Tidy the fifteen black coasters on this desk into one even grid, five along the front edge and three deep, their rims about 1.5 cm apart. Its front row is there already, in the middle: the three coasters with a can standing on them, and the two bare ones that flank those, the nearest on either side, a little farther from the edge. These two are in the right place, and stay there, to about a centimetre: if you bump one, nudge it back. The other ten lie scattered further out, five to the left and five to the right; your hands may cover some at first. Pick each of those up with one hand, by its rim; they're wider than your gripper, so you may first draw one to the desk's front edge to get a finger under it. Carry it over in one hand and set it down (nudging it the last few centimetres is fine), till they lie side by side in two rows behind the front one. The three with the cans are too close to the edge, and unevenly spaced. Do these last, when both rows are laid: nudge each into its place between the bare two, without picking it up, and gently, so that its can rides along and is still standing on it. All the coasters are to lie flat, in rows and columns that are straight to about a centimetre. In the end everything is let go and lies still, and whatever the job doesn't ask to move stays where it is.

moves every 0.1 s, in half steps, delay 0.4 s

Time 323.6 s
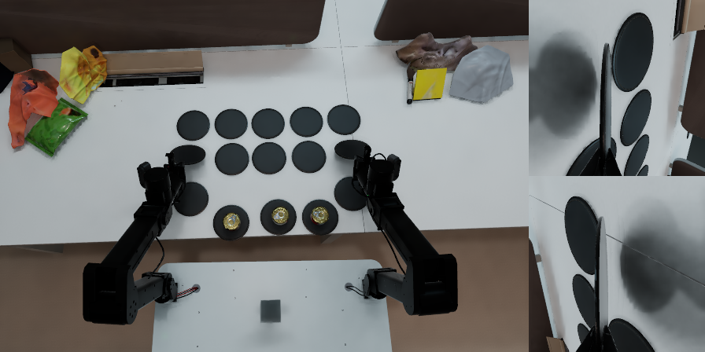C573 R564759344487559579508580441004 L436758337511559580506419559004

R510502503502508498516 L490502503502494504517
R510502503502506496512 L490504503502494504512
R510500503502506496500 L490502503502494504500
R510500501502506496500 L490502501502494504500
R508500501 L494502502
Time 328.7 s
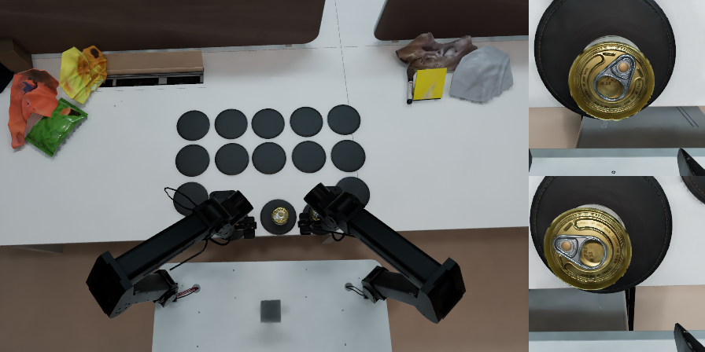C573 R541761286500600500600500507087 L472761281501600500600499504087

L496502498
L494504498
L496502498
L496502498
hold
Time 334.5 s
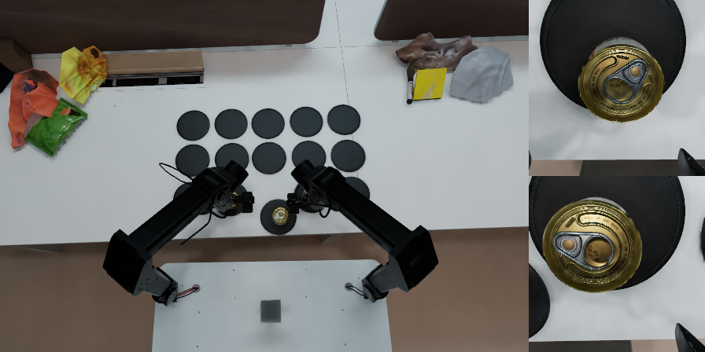C573 R533761302500600499600500509088 L466757301501600501600498508088

R447496460498494500500 L345464475511482509500
R447502460500494500500 L348474463510486507500
R447508458500494500500 L351482455510488505500
R456516467 L375494451506496502500
R462520475 L397504452502502502500
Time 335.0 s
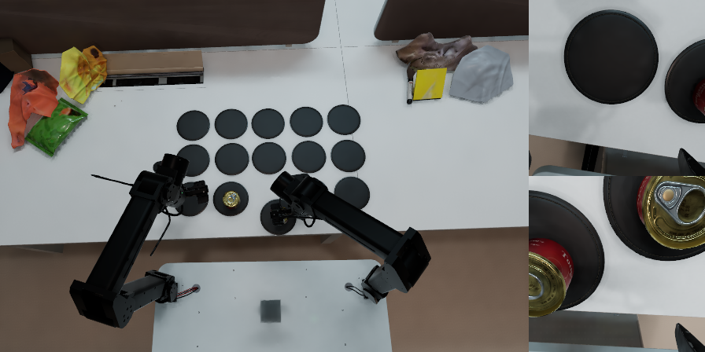C573 R520758294500600499599500517088 L432743301496599514596500529088

R475518488 L434510467500506500500
R484518493 L459510481500506500500
R494512500 L484506495502506498500
R496506502 L496504502
R498502504 L502502504
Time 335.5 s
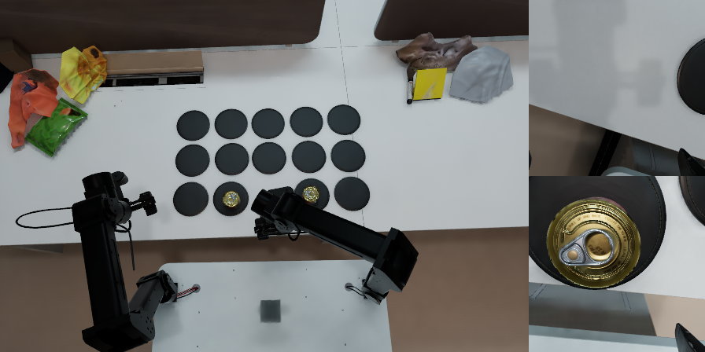C573 R511761286500600499598500520088 L403741290491598518592502538088

R498502504 L500502504
R498502504 L500502502
R498502502
R498502504
hold
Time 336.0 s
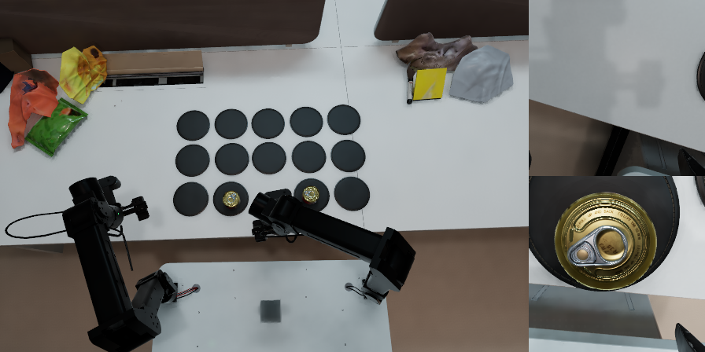C573 R510762285500600499598500520088 L401741289492598518593501536088

hold
hold
hold
R494524494500514500488
R487548487498530500488
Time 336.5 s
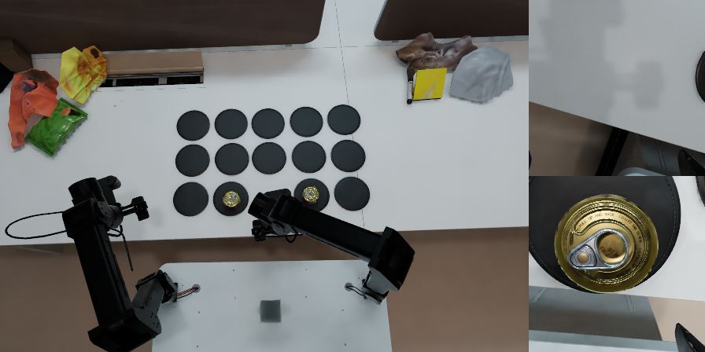C573 R510763286500600500598500520088 L401741289492598519594500535088

R489554487498524500493
R494544494500512502500
R496530498
R498526498
R500520498
R500516496
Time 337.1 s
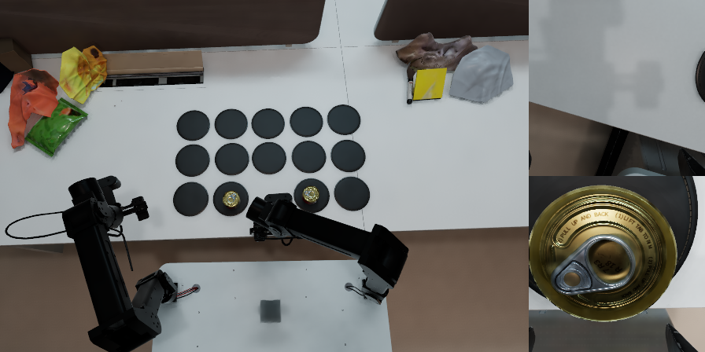C573 R509771284500600500600500507077 L401741289493598519594500535088

R500510502
R500506506
R497504518
R494504528
R491504535
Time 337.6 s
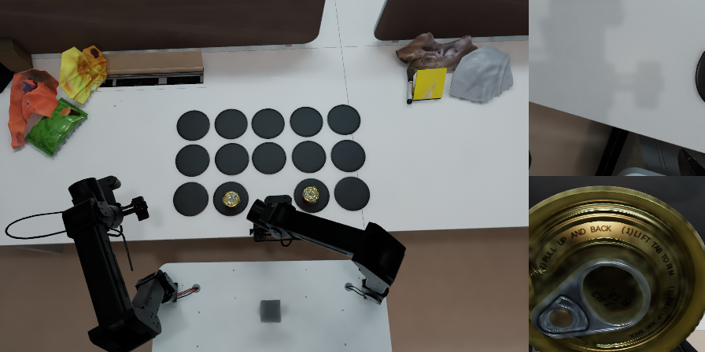C573 R508774284500600500600500507077 L401741289493598519594500535088

R489504539
R487504545
R487504547
R487504545
R487504545
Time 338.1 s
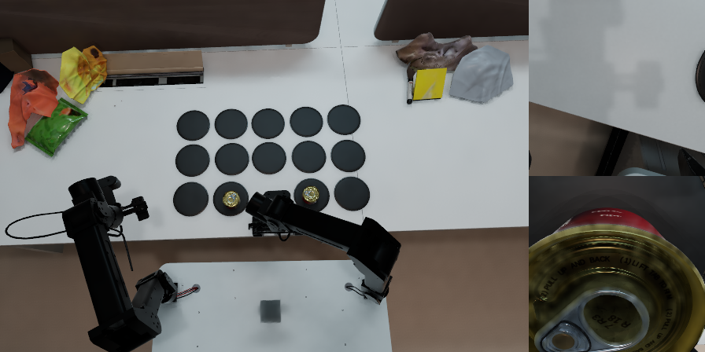C573 R507775289500600498600500506077 L401741289493598519594500535088

R489504545
R489502543
R491504535
R494504528
R499502516
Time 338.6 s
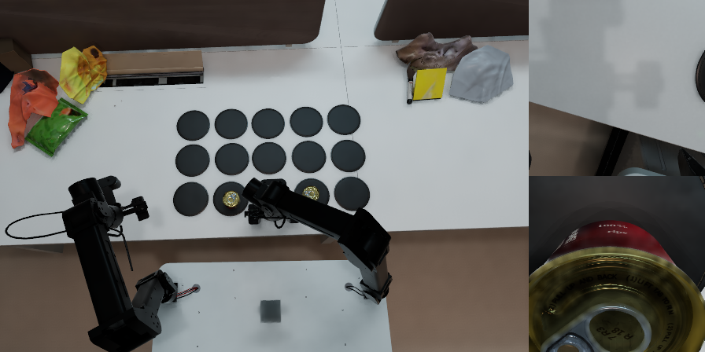C573 R503775298500600498600500506077 L401741289493598519594500535088

R499500512
R499494508
R499486508
R502468500
R504454494
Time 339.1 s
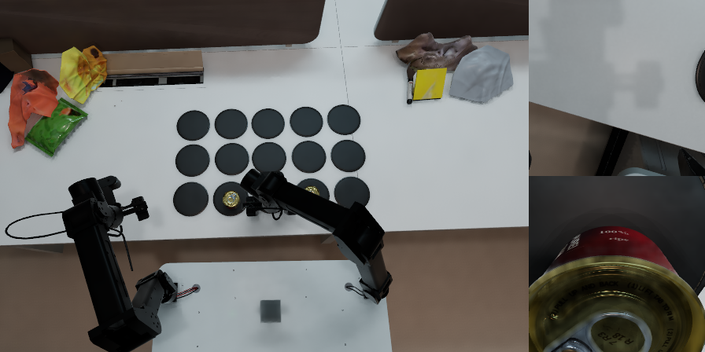C573 R502775302500600498600500506077 L401741289493598519594500535088

R503440484
R504436476
R503458480
R505482488
R504496496
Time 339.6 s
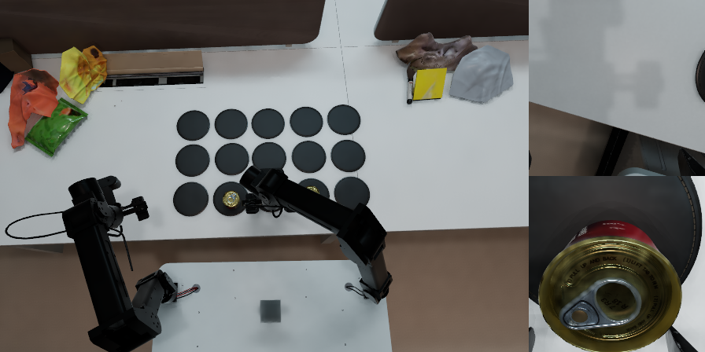C573 R502768303500600500600501506077 L401741289493598519594500535088

R502498496
R502498496
R502496496
R502498496
hold
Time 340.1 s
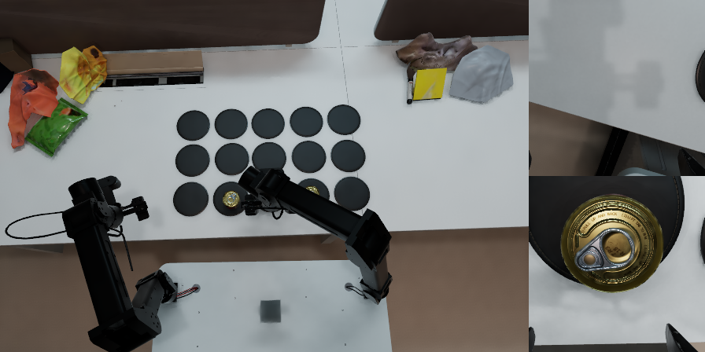C573 R502763301500600500600500507077 L401741289493598519594500535088

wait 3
R514488507502502500500
R529478512502504500500
R572462527506510498500
R607456540508514497500
R637454542510516495508
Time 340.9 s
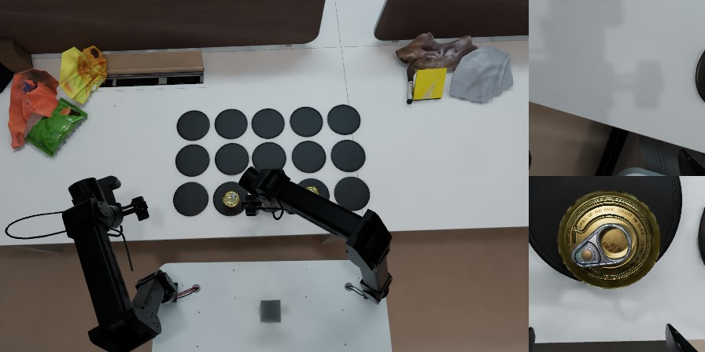C573 R503762301500600500600500507077 L401741289493598519594500535088

R648460535510516497508
R651468523508516497508
R651472515510516497500
R654476501510514495500
R655476493510514495500
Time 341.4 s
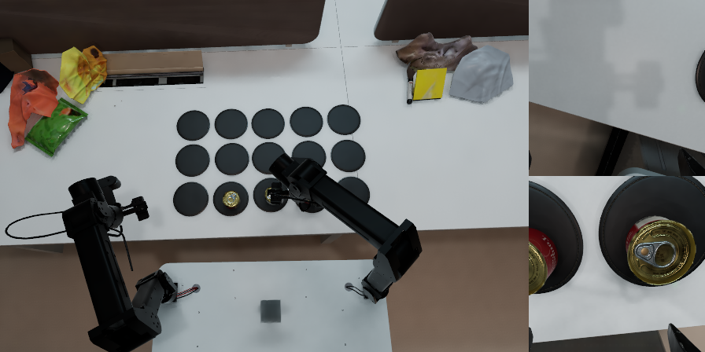C573 R528752308501600506600500493083 L401741289493598519594500535088

R654480481508512497500
R650482473508512497500
R645486458506510496500
R640488450506506498500
R620492447502500500500
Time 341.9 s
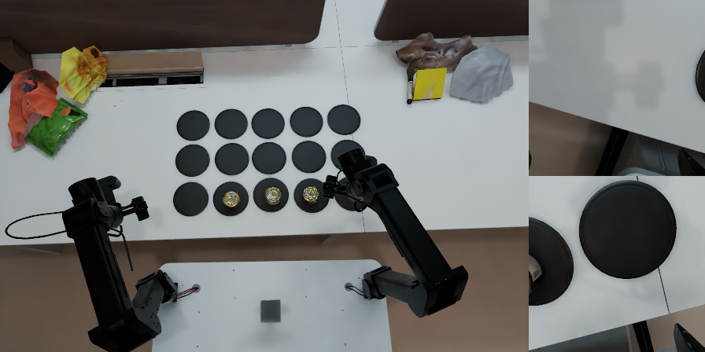C573 R565745308504599515597500476087 L401741289493598519594500535088

R598496451502496500500
R561500464500492502500
R538502477500490502500
R513502493500492504500
R502502500502494502500
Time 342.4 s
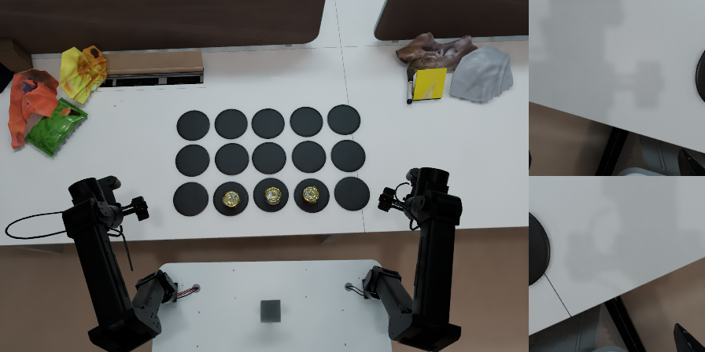C573 R598742297508598519593499465087 L401741289493598519594500535088

R496502504
R498502506
R497502508
R497502508
R500500506
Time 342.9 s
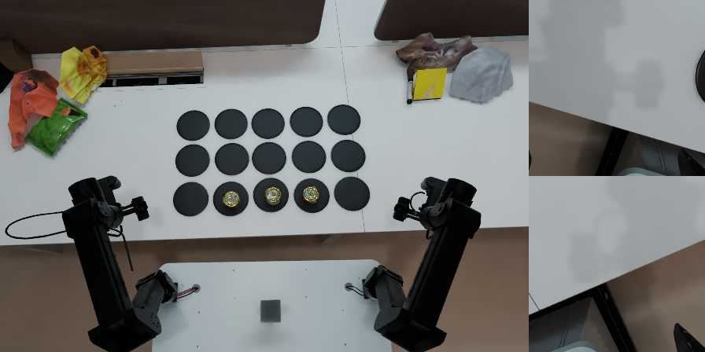C573 R602742293508598519594498467087 L401741289493598519594500535088

hold
hold
hold
hold
hold
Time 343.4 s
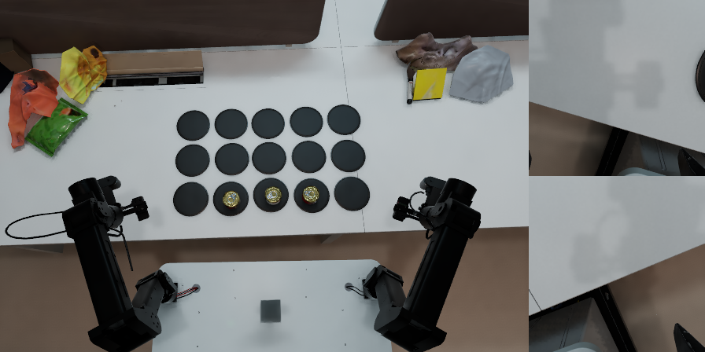C573 R602742294507598519595500468087 L401741289493598519594500535088

hold
hold
hold
hold
hold
